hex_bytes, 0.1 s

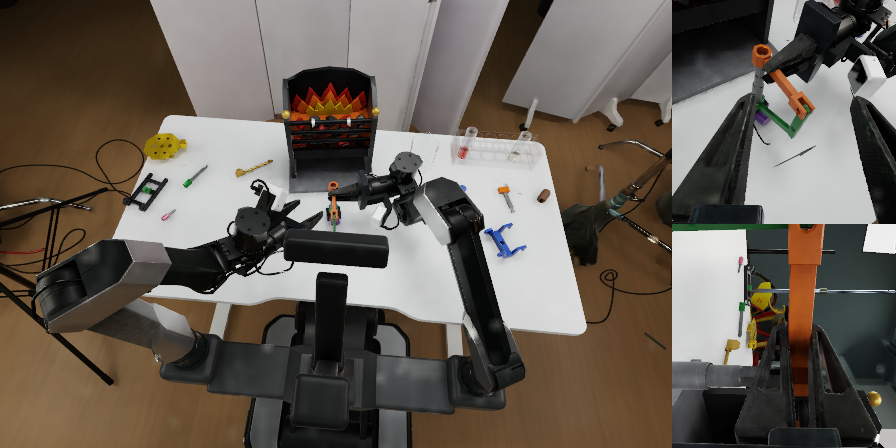R 3 767 522, -98 0 -20, 0 -100 1, 12. L -56 679 425, 60 30 74, 80 -21 -57, 57. Camera 902, 1 87 50, 100 -1 0

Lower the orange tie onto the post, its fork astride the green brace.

8047DB804800800800FFF800800800800800800651
